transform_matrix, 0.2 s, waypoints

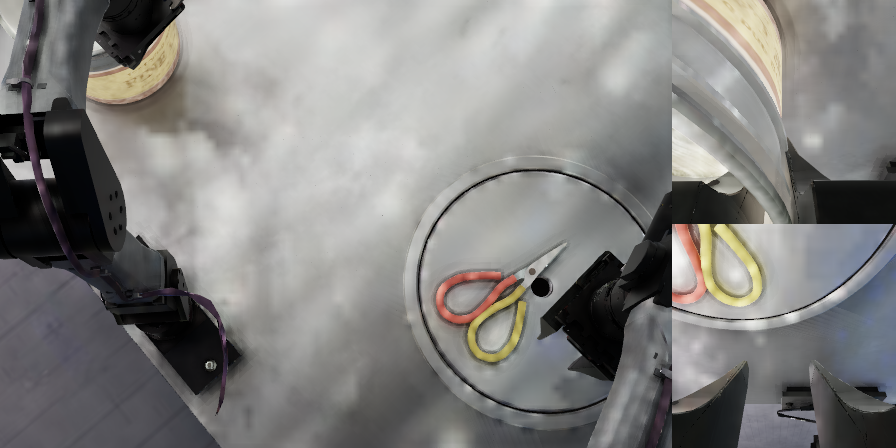R 319 -118 136, -2 -1 -100, 3 -100 1, 43. L 179 482 124, 17 9 -98, 5 -100 -8, 9. Camera 94 10 949, 15 17 -97, 75 -67 0
right matrix: 0.999 0.031 -0.023 0.319 0.031 -0.999 -0.010 -0.118 -0.023 0.009 -1.000 0.136; gripper: 0.043
left matrix: 0.984 0.047 0.174 0.179 0.033 -0.996 0.086 0.482 0.178 -0.079 -0.981 0.124; gripper: 0.009

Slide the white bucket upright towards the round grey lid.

right matrix: 0.999 0.031 -0.022 0.319 0.031 -0.999 -0.009 -0.118 -0.022 0.009 -1.000 0.136
left matrix: 0.984 0.039 0.176 0.181 0.023 -0.995 0.093 0.482 0.179 -0.087 -0.980 0.150; gripper: 0.000
